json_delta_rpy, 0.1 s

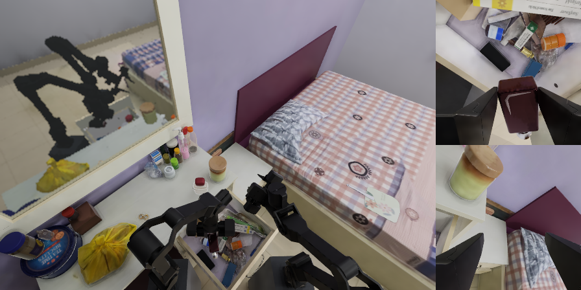R 318 -115 143, 87 28 -41, 49 -57 66, 64. L 150 68 6, -16 -3 -99, -3 -100 4, 37. Camera -97 46 885, 64 -1 -77, -2 -100 0

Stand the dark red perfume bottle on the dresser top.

{"right": {"grip": 0.75}, "left": {"position": {"x": 7.7, "y": 4.1, "z": 7.5}, "rotation": {"roll": -0.6, "pitch": 0.8, "yaw": 1.1}, "grip": 0.35}}
